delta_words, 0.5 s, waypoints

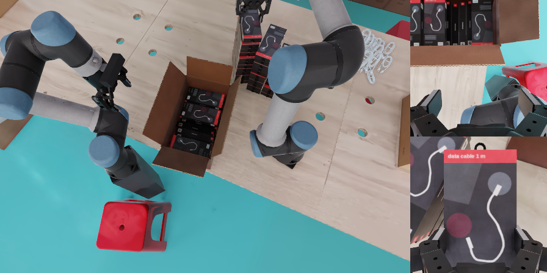R 186 783 808, 1 97 -24, -100 0 -4, 67. L -272 686 391, 25 97 -6, -27 1 -96, 85. Camera 1122, -1 94 35, 100 1 0

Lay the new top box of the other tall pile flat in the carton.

R left 1 up 4 tipaway 0 close 12 L right 0 open 1
